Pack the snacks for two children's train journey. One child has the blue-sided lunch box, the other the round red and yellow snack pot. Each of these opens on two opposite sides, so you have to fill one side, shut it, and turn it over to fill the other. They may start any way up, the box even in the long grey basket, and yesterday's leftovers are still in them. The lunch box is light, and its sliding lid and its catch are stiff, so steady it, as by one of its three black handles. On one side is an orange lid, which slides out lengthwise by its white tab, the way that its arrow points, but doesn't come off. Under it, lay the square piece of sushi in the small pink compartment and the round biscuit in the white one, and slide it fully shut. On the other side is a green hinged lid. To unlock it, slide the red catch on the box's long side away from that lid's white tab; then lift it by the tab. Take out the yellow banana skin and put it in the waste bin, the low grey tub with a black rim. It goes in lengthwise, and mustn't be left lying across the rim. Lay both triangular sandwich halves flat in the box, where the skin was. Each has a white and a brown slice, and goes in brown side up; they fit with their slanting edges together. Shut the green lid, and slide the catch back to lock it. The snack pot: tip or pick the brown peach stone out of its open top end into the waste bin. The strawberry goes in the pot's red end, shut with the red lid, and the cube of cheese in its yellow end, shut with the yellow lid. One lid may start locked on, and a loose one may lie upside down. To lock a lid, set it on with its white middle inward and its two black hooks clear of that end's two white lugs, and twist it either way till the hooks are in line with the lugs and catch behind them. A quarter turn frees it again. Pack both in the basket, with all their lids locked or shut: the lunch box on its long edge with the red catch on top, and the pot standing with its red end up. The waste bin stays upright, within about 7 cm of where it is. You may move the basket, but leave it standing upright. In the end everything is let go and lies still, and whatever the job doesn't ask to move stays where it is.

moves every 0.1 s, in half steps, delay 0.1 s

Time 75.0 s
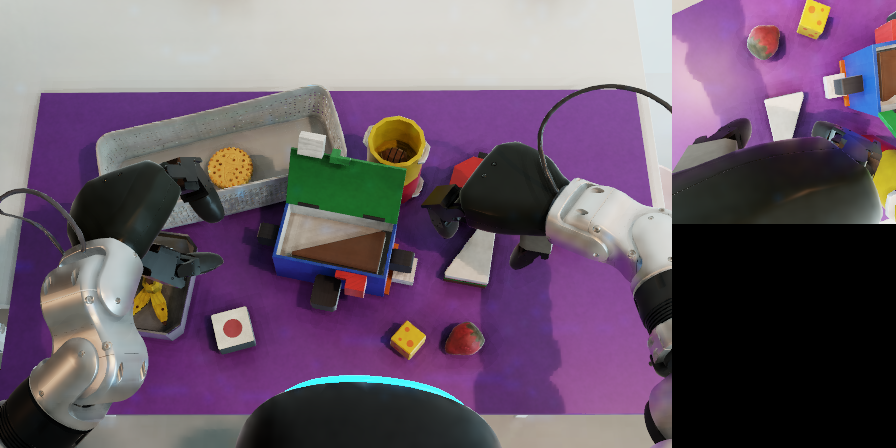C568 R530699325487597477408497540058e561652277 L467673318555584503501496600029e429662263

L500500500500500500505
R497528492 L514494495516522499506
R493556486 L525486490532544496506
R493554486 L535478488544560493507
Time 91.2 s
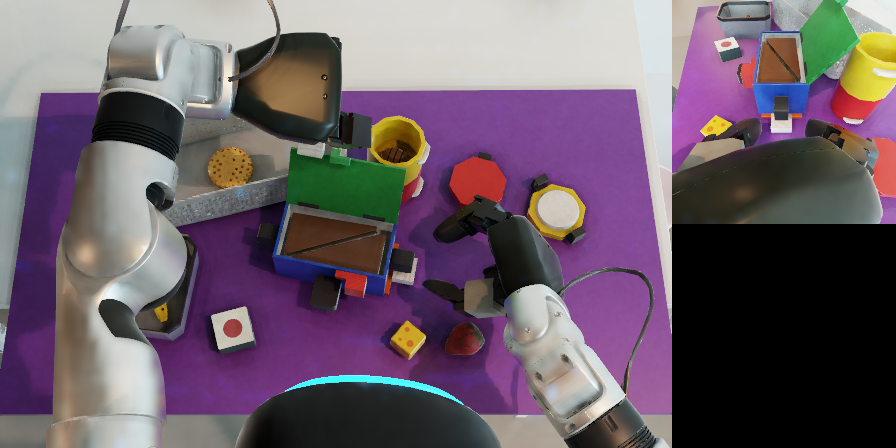C568 R519699321416550520522499598042e557670256 L489671342509597522598495479031e460631300

hold
L496502500
L496502500
hold
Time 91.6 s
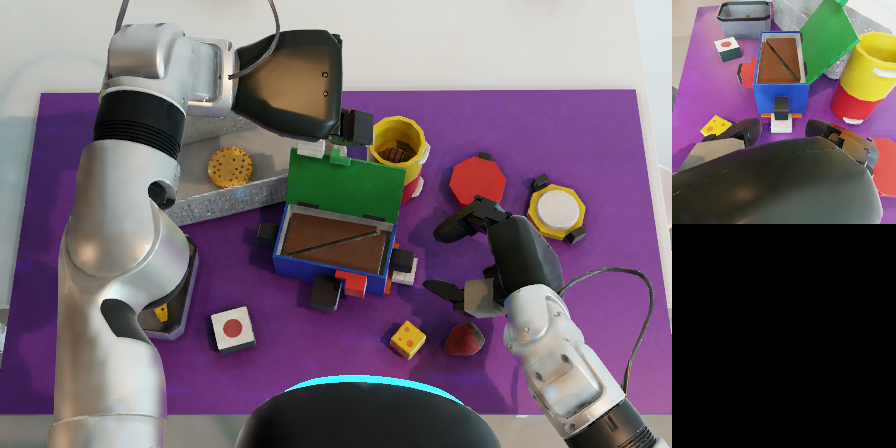C568 R519699321416550520522499598042e557670256 L489671343510597522598495479031e461630300

hold
hold
hold
R496496500497500484491
R494492500494500468491
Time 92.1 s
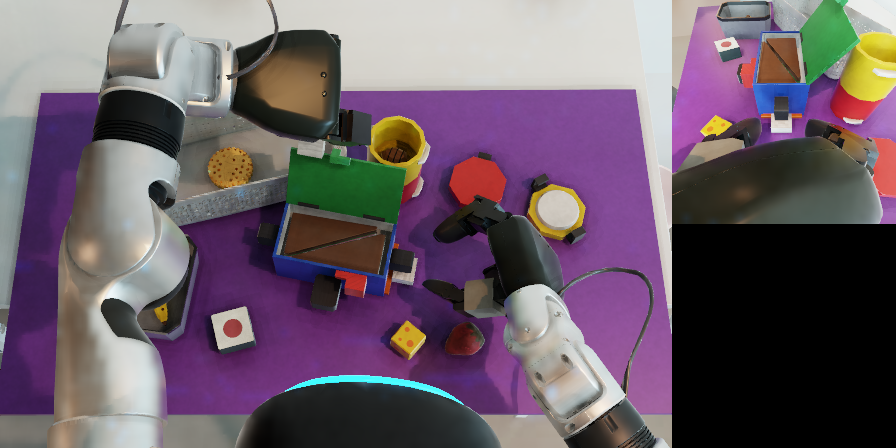C568 R519699321416551519522499598041e557670257 L489671343510597522598495479031e461630300

R496494500494502472493
R502502498497502484500
R504504498
hold
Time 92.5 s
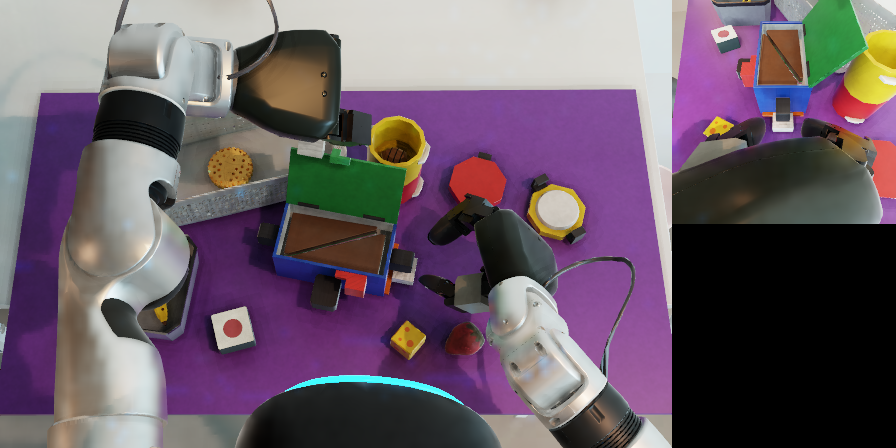C568 R518698321423561518522499598034e556670260 L489671343510597522598495479031e461630300

R504500502
R504500502
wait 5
R478518506 L503510508513504489500
R457536511 L505520514526508476500
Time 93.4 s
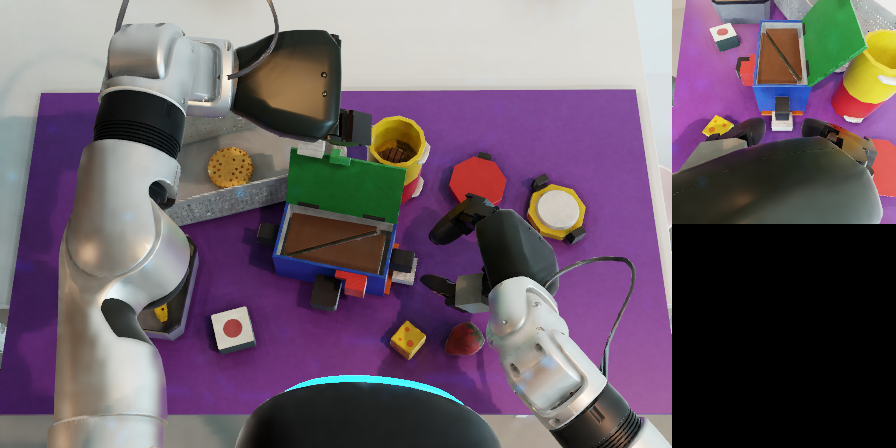C568 R518698321424562518522498598034e555670261 L488672343510597523598496478031e459632300

R459536511 L511530513524506476500
R474524506 L517532511517504485500
R490510503 L513526507507502491500
R492502501 L502524504
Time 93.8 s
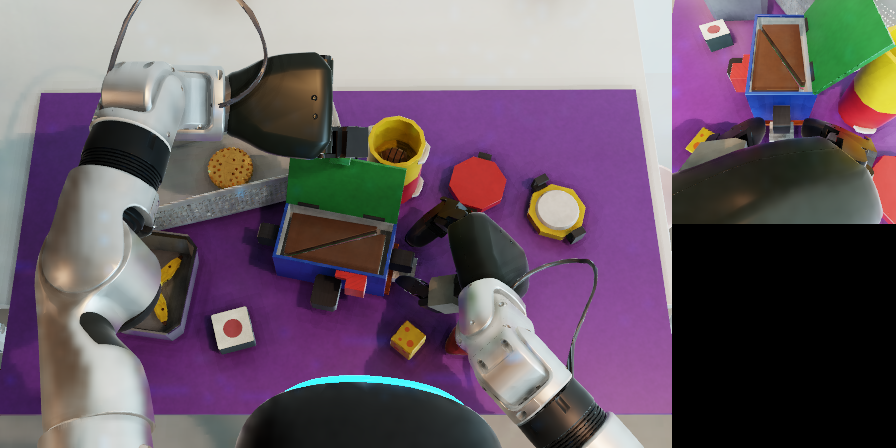C568 R512703322424562518522499597034e551672262 L490678344521592533596488474031e455637299

R496500502 L496516502
R494498500 L496508500
R494498500500500502468 L498504500
R494498500500500502468
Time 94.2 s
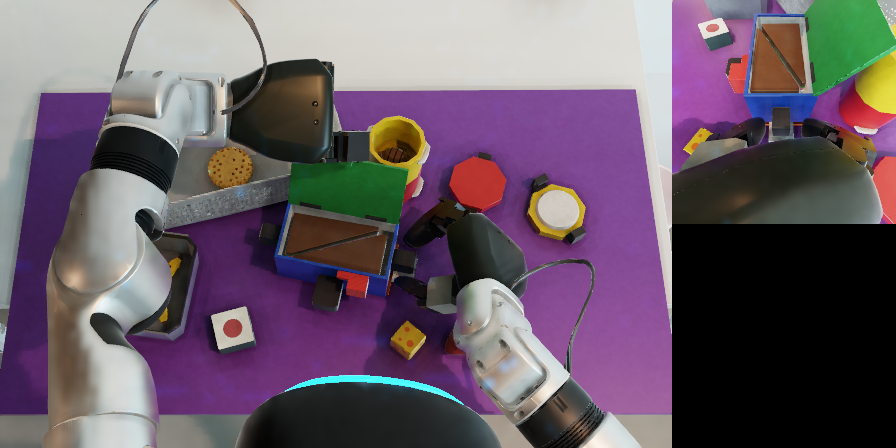C568 R512704323424562518522498597029e551672262 L490679344521592533596488474031e456638299

R496498500500500502479
R498498502500500500490
R498498502500500500490
R498498500500500500490
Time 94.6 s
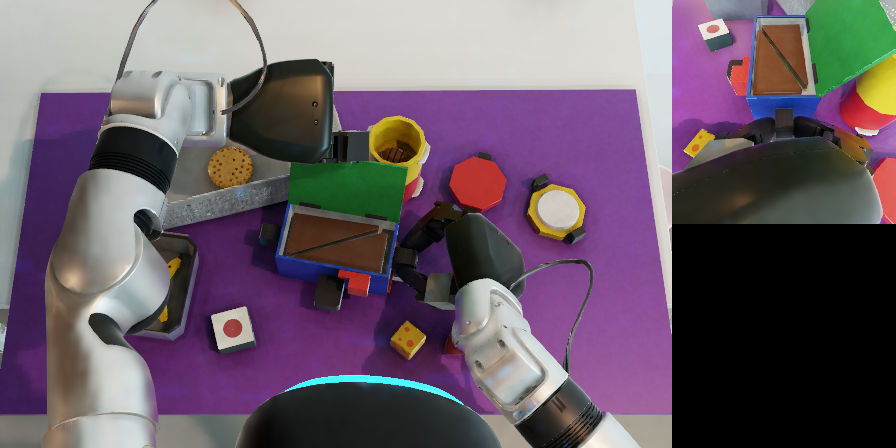C568 R512704322424562518522499597014e550672262 L490679345521592534596488474031e456638299

hold
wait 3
L500502500498500500495
L500502500498500500495
L498502500500500502495
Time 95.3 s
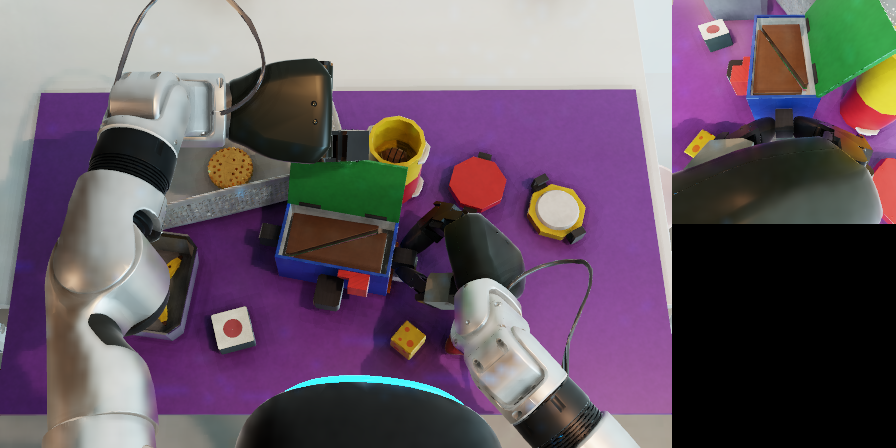C568 R512704322424562518522499597014e550672262 L490680345521592533596487475031e456638299

L498500500500502504495
L500500500500500502495
L498502500500500502495
L500500500500500500495
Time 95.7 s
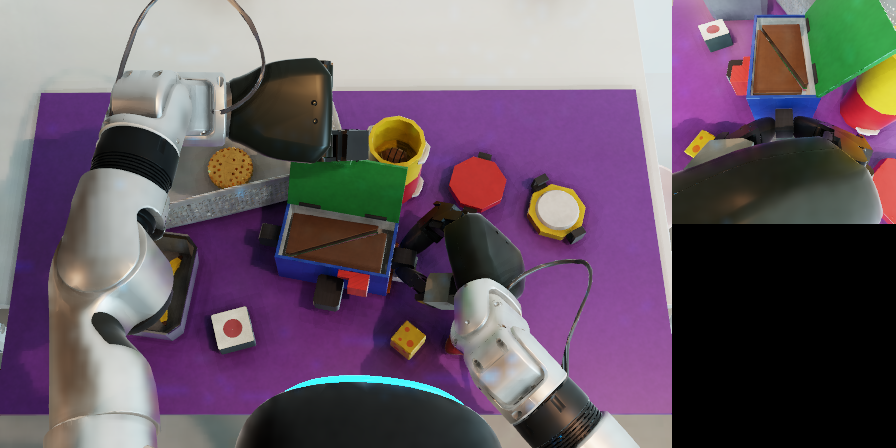C568 R512704322424562518522499597014e550672262 L490680345520592533596488475030e456638299

L500500500500500500495
L500500500500500500507
hold
hold
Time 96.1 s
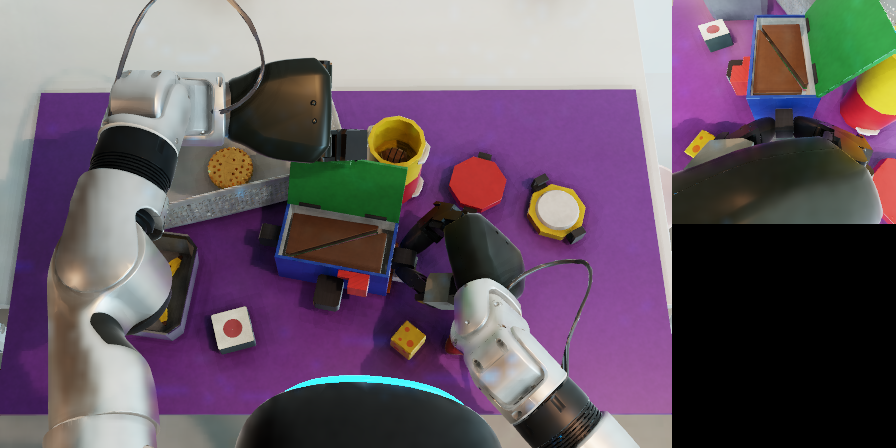C568 R512704322424562518522499597014e550672262 L489680345520592533596488475028e454639298

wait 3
L497492480508500497500
L493482460516500495500
L496476444520502495500
R506504502 L506478437520504495500
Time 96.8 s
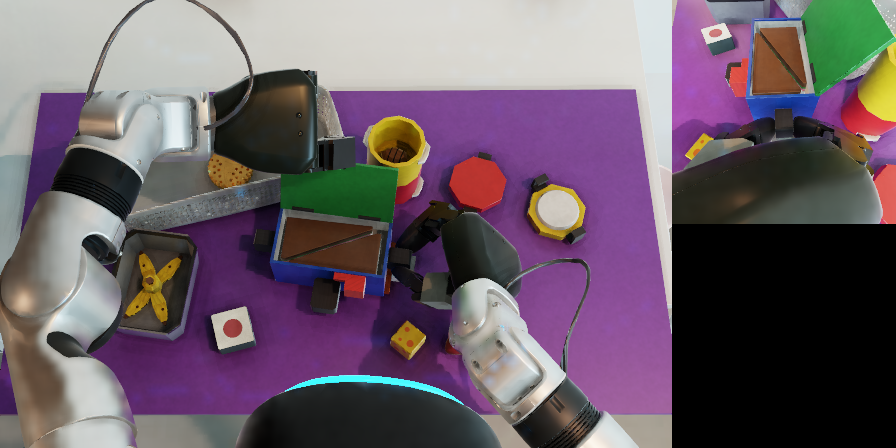C568 R511703322423561518521498598015e550672262 L486678341521589541596489476027e443642293

R506504502 L504490436520504495500
R504502502 L502498436522504492500
L496508440522502494500
L494514444522500494500
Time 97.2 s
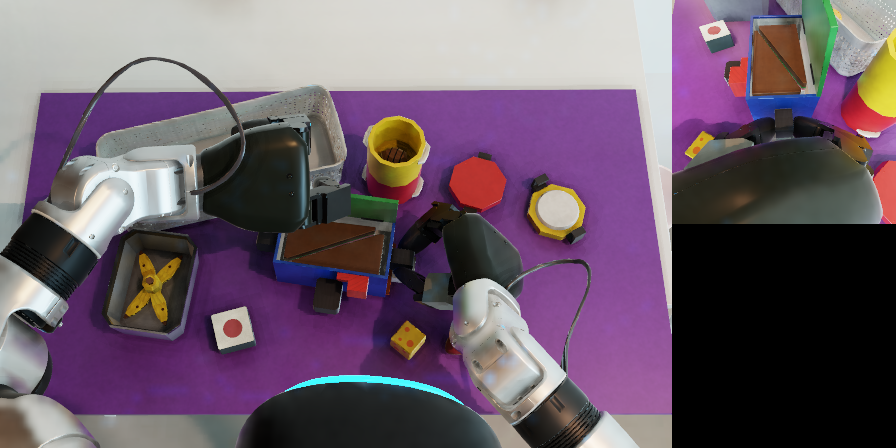C568 R512703323424562518522499597015e550672262 L486678329526583550595487472026e432647283

L493520454526498496500
R496500498 L492514466532496494500
R498502498 L494512478534498492500
R498502496 L495518480534498492500
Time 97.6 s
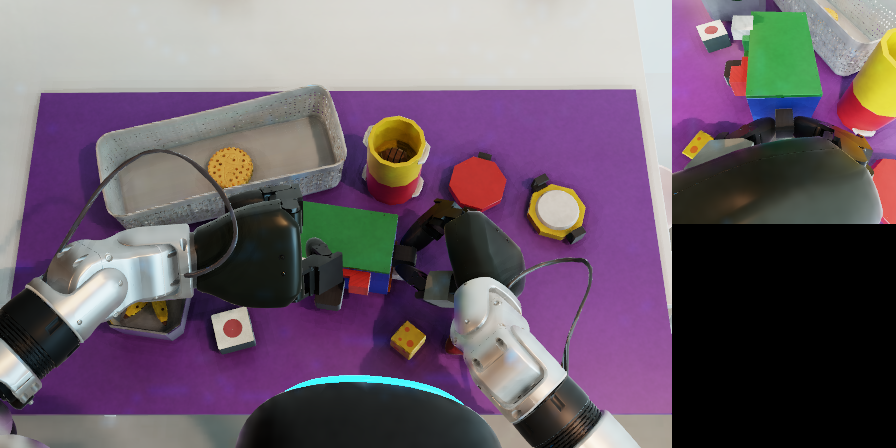C568 R512703323424562519523498597015e550672262 L484686319525577558595490471026e427651273

R498502496 L493526488534498492500
L495536490532498492500
L496542496530500494500
L494548502530498496500
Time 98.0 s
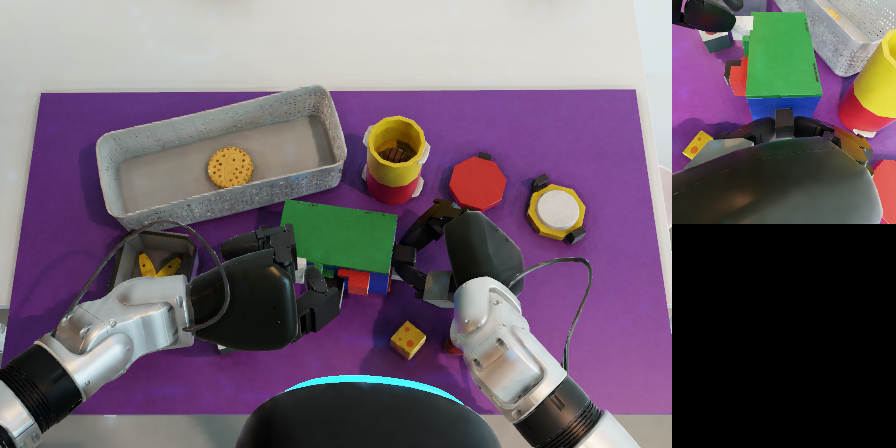C568 R512703323424562519522498597015e550672262 L484693316528566569595490471026e427656267

L492530505520498497500
L494516500510500499500e502502504
L496498502e495490508
L496498502
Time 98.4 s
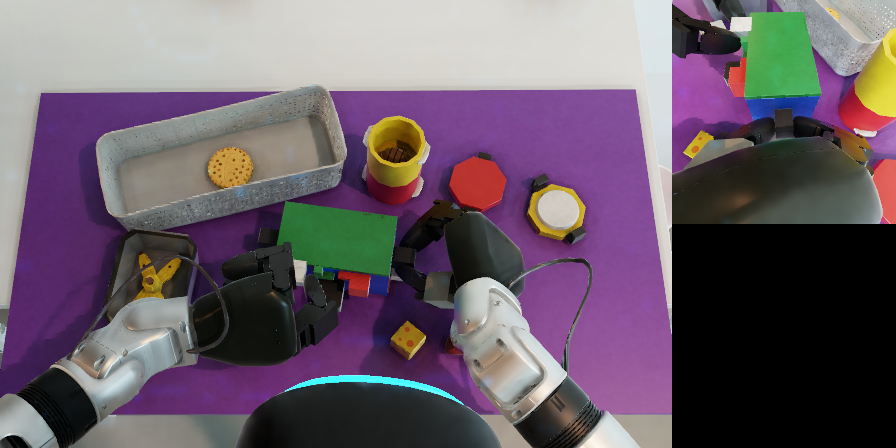C568 R512703323424562519522498597015e550672262 L484697316529559575595492469026e428659266

L496500500
L496498502
L496496504
L496496504
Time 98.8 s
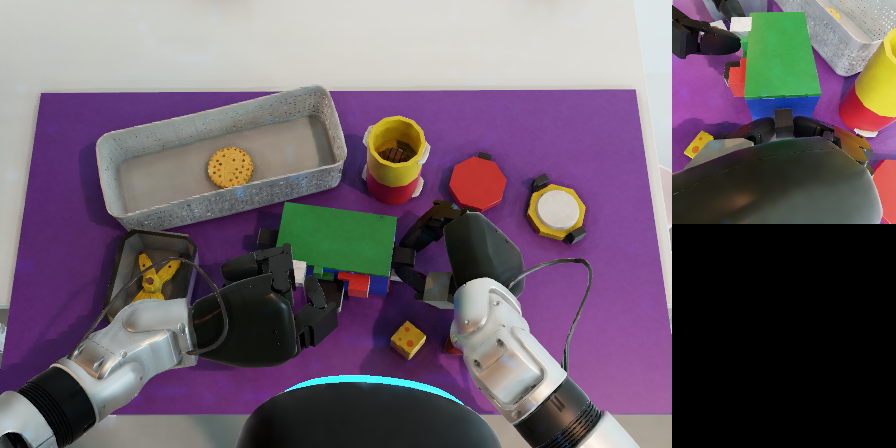C568 R512703323424562519522498597015e550672262 L483697316529560575595492470026e428659266

L498498502
hold
hold
hold
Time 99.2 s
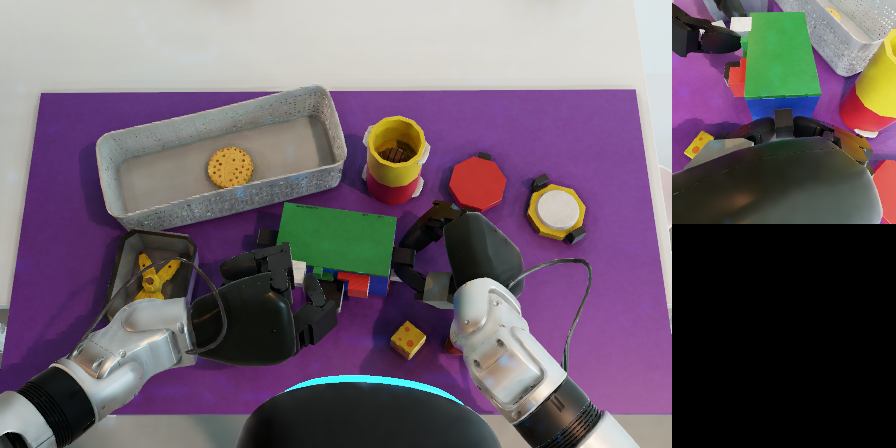C568 R512703323424562518522498597015e550672262 L483697316529559575595491470026e428659266

hold
L498500500500500502514
L498500500500500502513
L498500500500500500509
L502500500500500500507
L502498500500500500506
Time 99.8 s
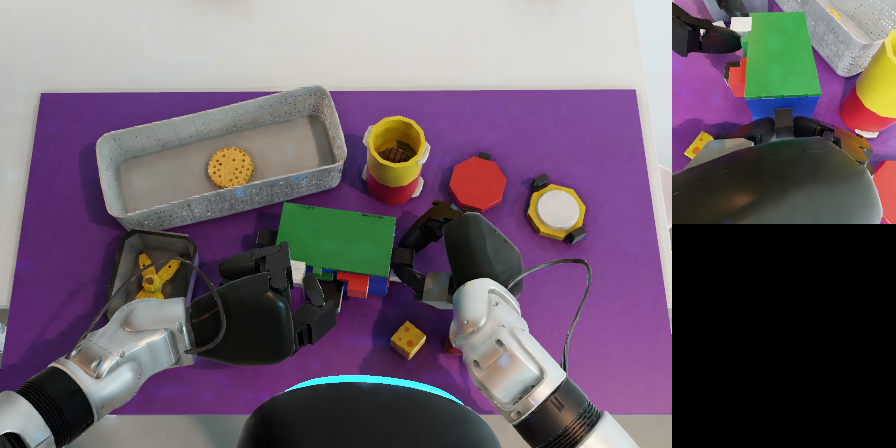C568 R512703323424562518522498597015e550672262 L483697316529559575595492470029e428659266

L502500500500500500506
L502500500500500500505
L502500500500500500505
L502500500500500500505
L492482476500500500505
L485466455500500500505
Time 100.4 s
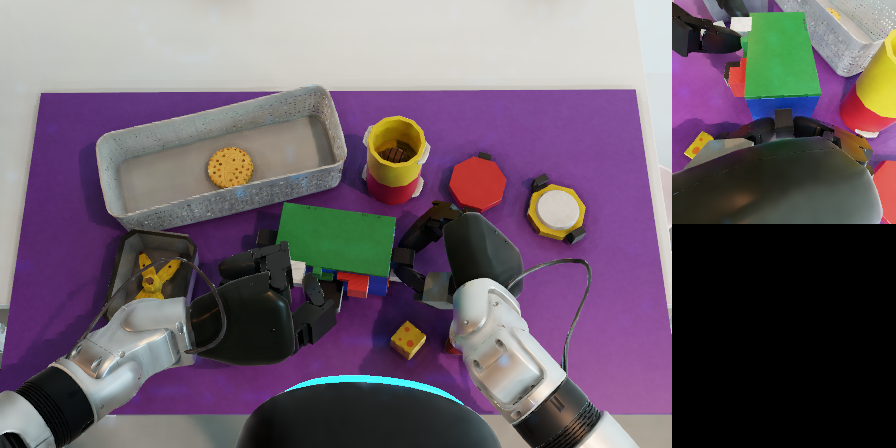C568 R511703322423562518522499598015e550672262 L483696316528559575595492471030e427657266

L519444451480496505500
R506500504 L559432462461490509500
R506502502 L600474465439488514496
R504502502 L608530460427486521500
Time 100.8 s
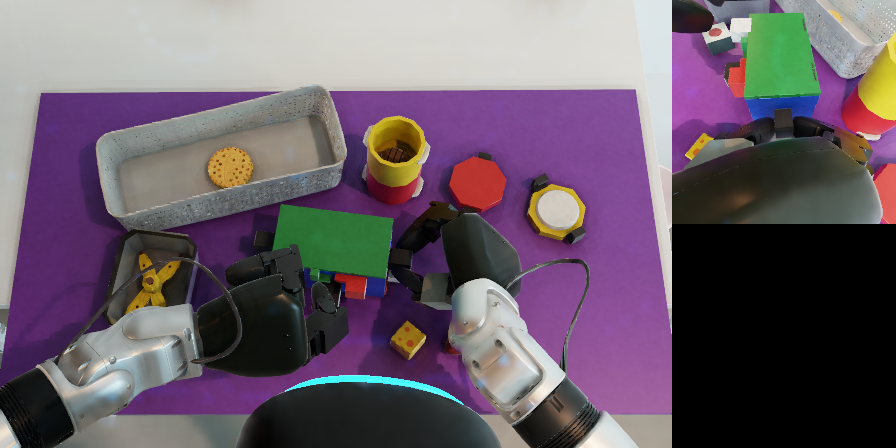C568 R511703322423561518522499598015e550672262 L490686310521572566597493478030e426654267

R504500502 L572546467445492516500
R504500502 L520536477469496514500
R504500502 L489520491491498509500
L496508496
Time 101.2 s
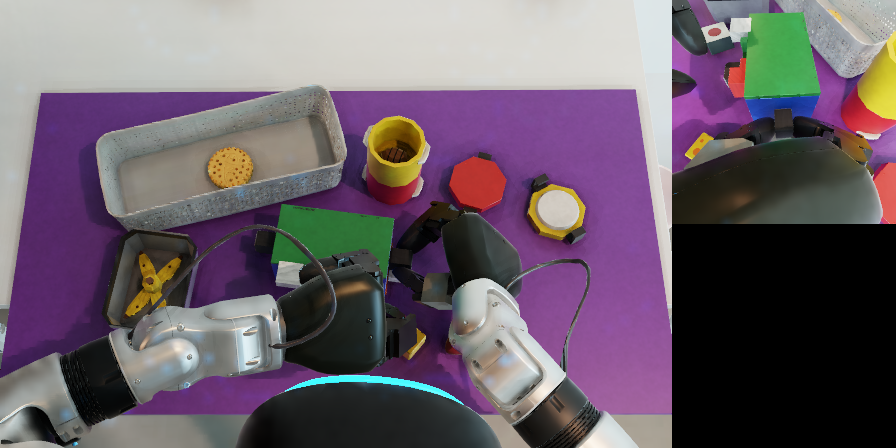C568 R511703322423562518522499598015e550672262 L499691306513586549598495482030e432659274

L498506498
L500504498
hold
hold
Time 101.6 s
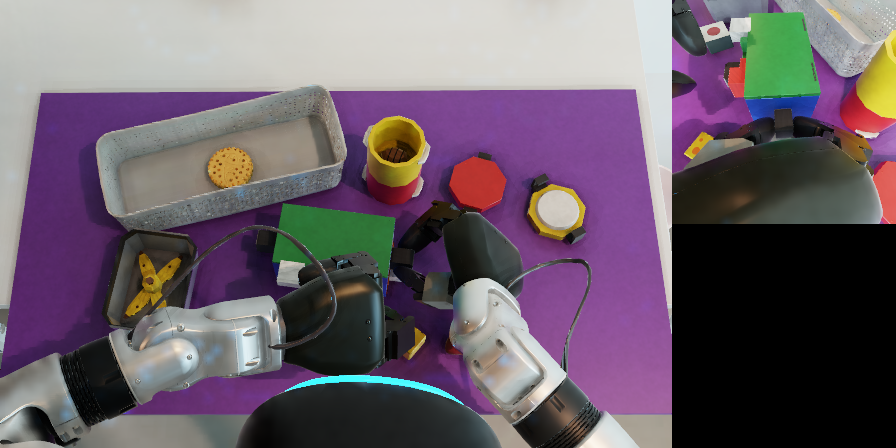C568 R512703323424562518522498598015e550672262 L499692306513587548598495482030e433659275

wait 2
L504518522500498500500
L507536544
L505536542
L500526528
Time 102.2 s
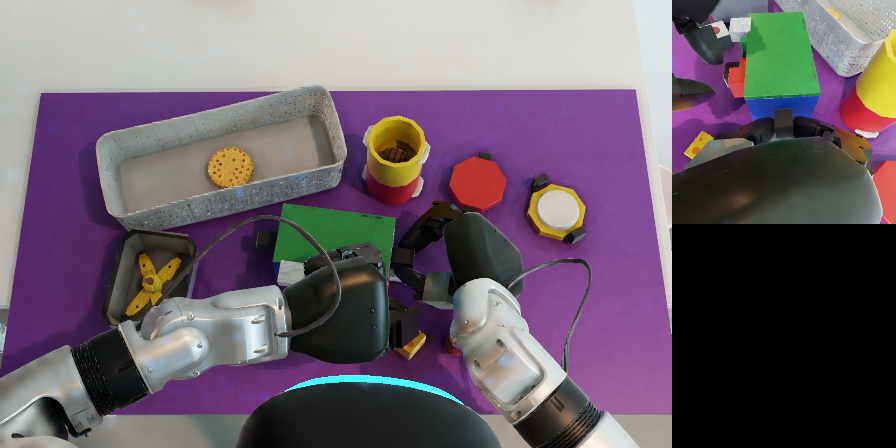C568 R512703323424562518522498598015e550672262 L500696311513587548598494483030e435660276

L499512512
L502502506
L502500502502500500495
L502498502502500500495
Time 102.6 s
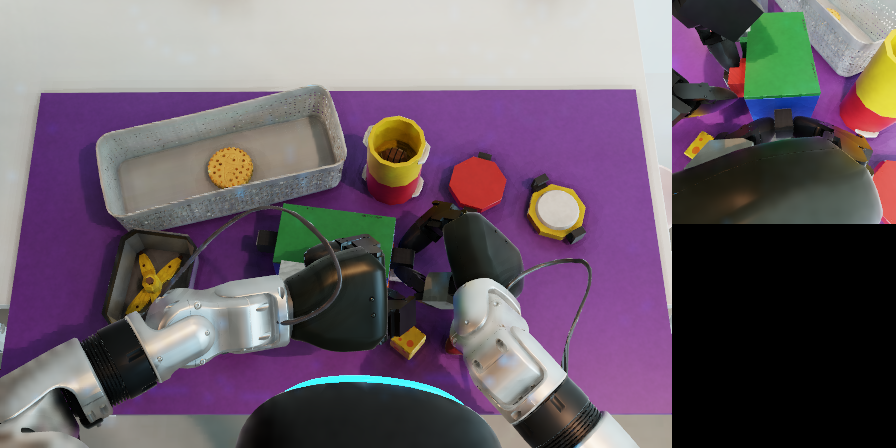C568 R512703323424562518522498598015e550672262 L499697312512587547599495483030e436660277

L502498502502500500491
L502498502502500500491
L502498502502500500491
L502498500502500500491
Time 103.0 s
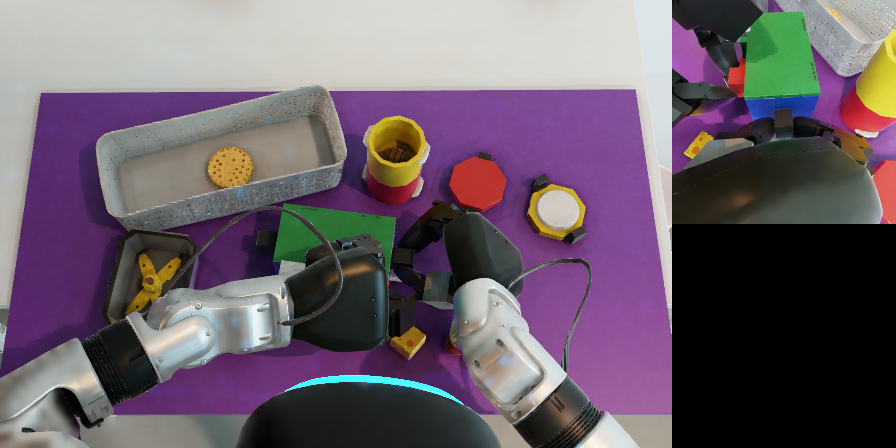C568 R512703323424562518522498597015e550672262 L499698312512587548598496483021e436661277

L502498500500500500491
L502498500500500498492
L502498500500500498493
L502498500500500498495
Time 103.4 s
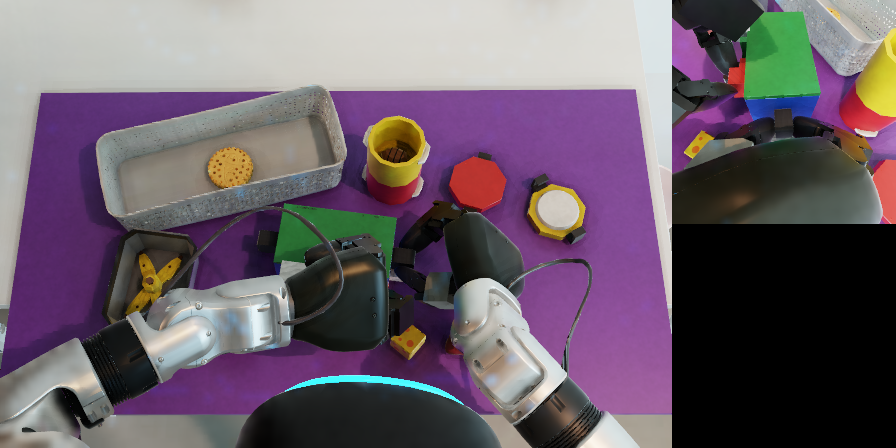C568 R512703323424562518522498597015e550672262 L499698313511587548599496484018e436661277

L502498500500500500495
L502498500500500500505
hold
L494498500
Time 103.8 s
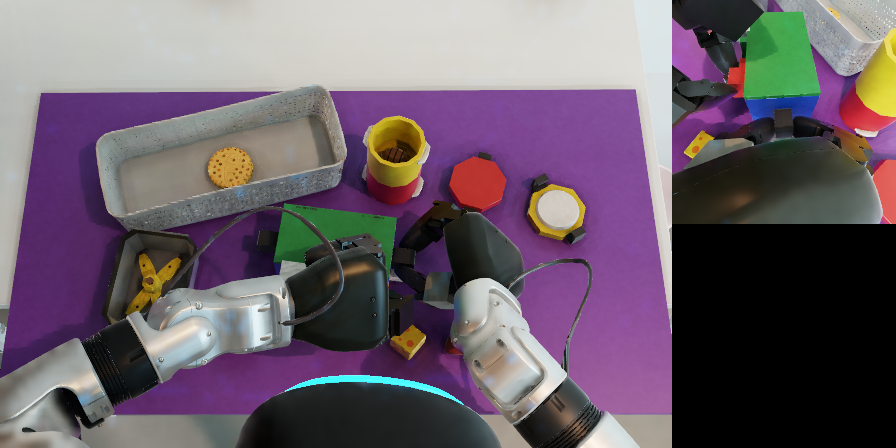C568 R512703323424562518522498597015e550672262 L499698313511587548599496484018e436660277

L486498501
L478498504
L474498504
L482498503
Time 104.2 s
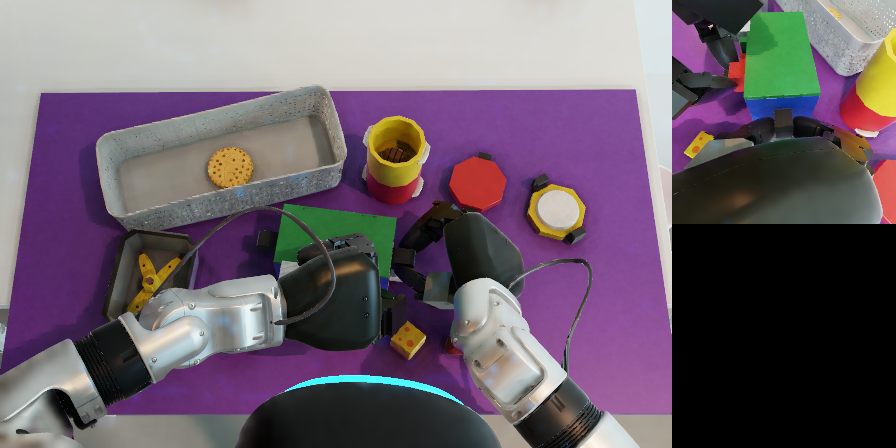C568 R512703323424562518522499598015e550672262 L497698313511587549599497484018e435660276

L492498501
hold
hold
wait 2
L498498500500500498516
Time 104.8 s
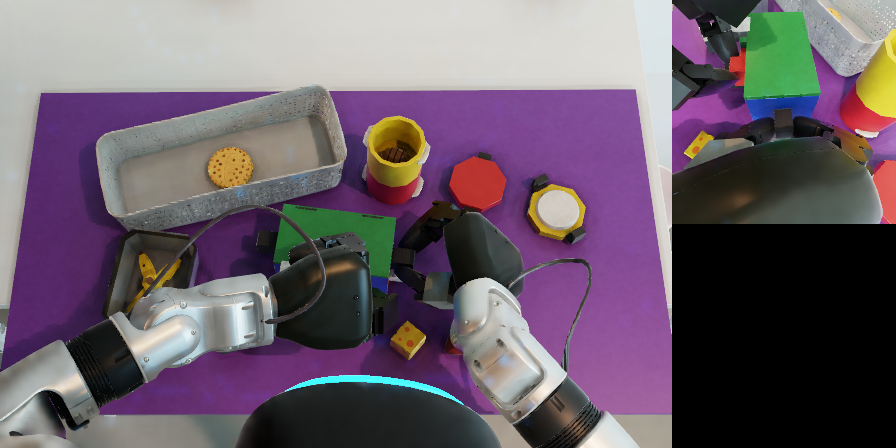C568 R512703323424562518522499598015e550672262 L496698313511587549599497484018e434659276

L498498500500500498516
L498500500500500500511
L494504502500498502508
L494506502500498504507
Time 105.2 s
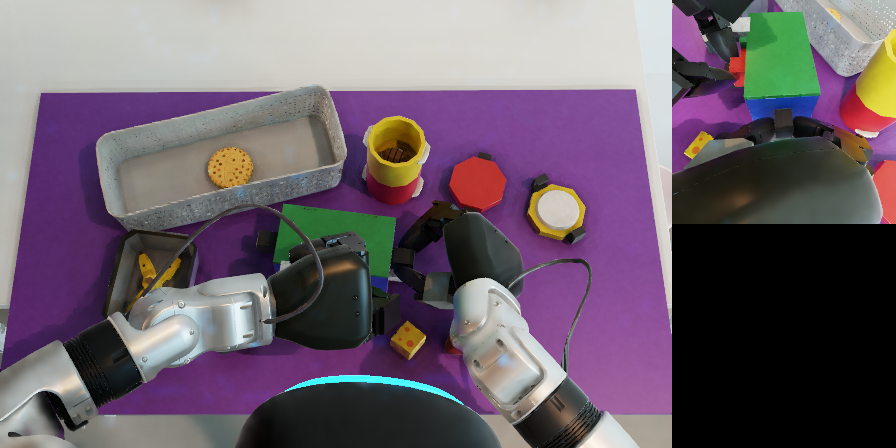C568 R512703323424562518522499597015e550672262 L496697313513586549598494483022e434659276

L496504502500498502506
L496504502500498502506
L498502502500500502505
L498502500500500502505
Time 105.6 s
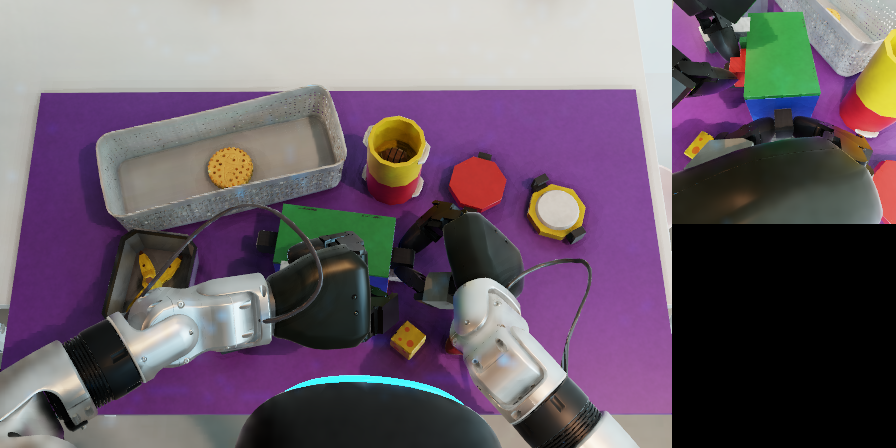C568 R512703323424562518522499597015e550672262 L496697313512587549599495484024e433659275

L497486482500500500505
L493472462500500500505
L491448457506504494508
L493430462511508485508
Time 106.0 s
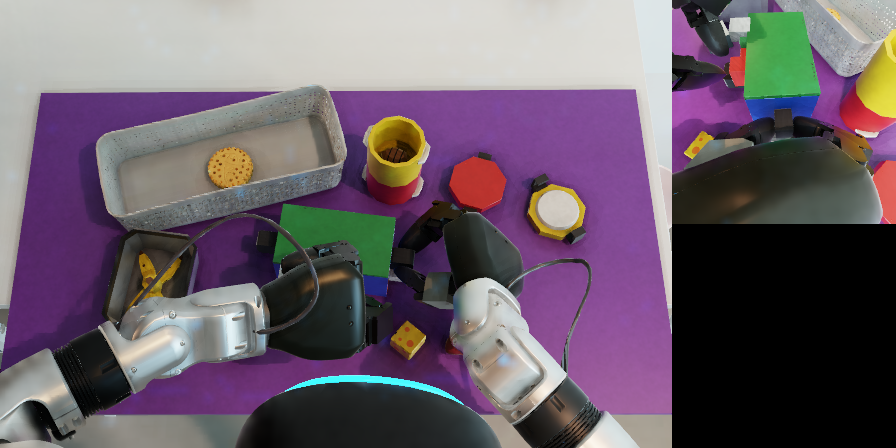C568 R512703323424562518522499598015e550672262 L494695309511587549599497484024e431658273

L482460471522516474515
L472494476530522466514
L477548492534522466517
L486580503534520470514
